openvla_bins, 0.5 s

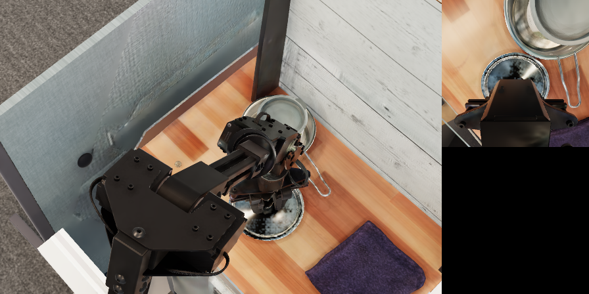R 58 66 900, 0 46 89, 97 -20 10, 16. Camera 852, 0 -46 -89

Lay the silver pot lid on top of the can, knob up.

127 108 86 132 131 126 7
